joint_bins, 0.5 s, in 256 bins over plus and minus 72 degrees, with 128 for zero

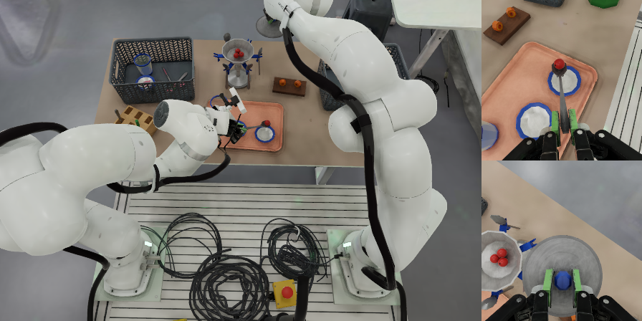R joints 46 30 -32 -76 26 126 -21, 733 -86 251, 36 24 -90, 55 -83 0, 20. L joints -20 -15 -33 -150 -91 169 92, 357 23 116, 33 -59 -73, -87 -49 1, 12. Camera -226 25 1047, 45 0 -89, 1 -100 1

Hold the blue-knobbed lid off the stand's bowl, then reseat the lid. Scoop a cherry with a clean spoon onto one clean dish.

128 128 128 128 128 128 128 1 128 134 126 130 111 132 146 1
